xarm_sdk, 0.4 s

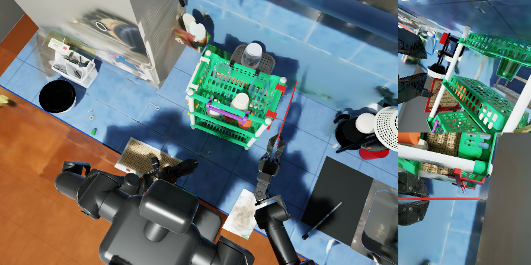R 527 -246 376, 98 12 13, 9 -97 21, 4. L 297 22 162, 77 -63 7, 20 35 91, 26. Camera 124 -81 1435, 24 12 -96, 46 -89 0
right.set_servo_cartesian([526.9, -246.4, 376.1, 58.3, -76.0, 127.9])
right.set_gripper_position(36)
left.set_servo_cartesian([296.6, 22.2, 162.1, 85.4, 23.6, 48.8])
left.set_gripper_position(237)

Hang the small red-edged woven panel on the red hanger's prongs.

right.set_servo_cartesian([524.3, -232.5, 368.5, 58.1, -75.4, 128.0])
right.set_gripper_position(0)
left.set_servo_cartesian([296.6, 22.5, 162.5, 85.3, 23.7, 48.8])
left.set_gripper_position(243)
